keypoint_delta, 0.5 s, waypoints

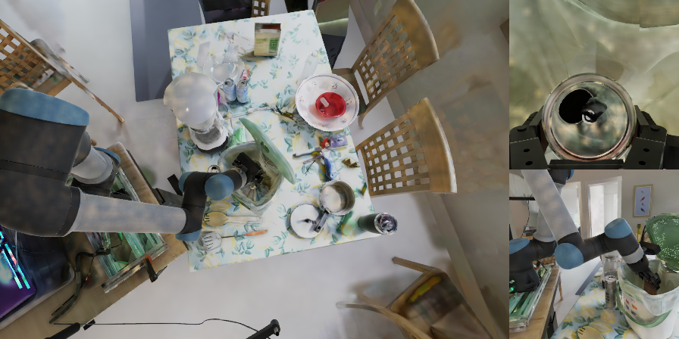R 4 851 211, 39 82 42, 73 0 -68, 53. Camera 1013, 1 97 24, 100 -1 0

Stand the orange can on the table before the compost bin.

R455321467529500472470500526
